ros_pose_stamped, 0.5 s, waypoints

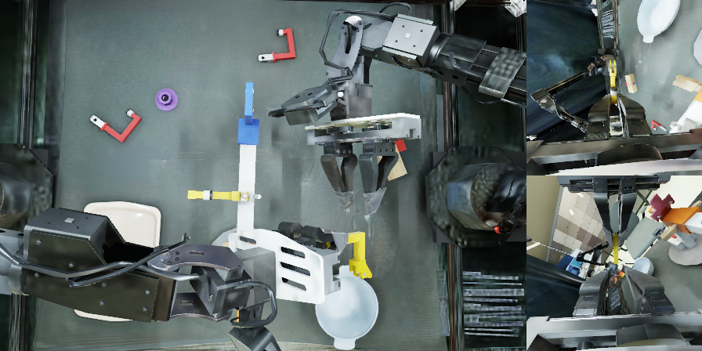R -11 -149 261, -100 0 -8, 6 56 -83, 27. L -53 -112 284, 6 -81 -58, 5 58 -81, 10. Camera -3 -2 699, 7 -5 -100, 0 -100 5
right_pose: {position: {x: -0.0113, y: -0.1488, z: 0.2609}, orientation: {x: -0.345, y: -0.648, z: 0.319, w: 0.599}}
right_gripper: {position: 0.0268}
left_pose: {position: {x: -0.0526, y: -0.1124, z: 0.2844}, orientation: {x: 0.012, y: 0.888, z: -0.458, w: 0.037}}
left_gripper: {position: 0.0095}

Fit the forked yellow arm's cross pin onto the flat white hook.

right_pose: {position: {x: -0.0645, y: -0.1487, z: 0.2576}, orientation: {x: -0.332, y: -0.653, z: 0.310, w: 0.606}}
right_gripper: {position: 0.0277}
left_pose: {position: {x: -0.0524, y: -0.1122, z: 0.2844}, orientation: {x: 0.012, y: 0.888, z: -0.459, w: 0.037}}
left_gripper: {position: 0.0000}
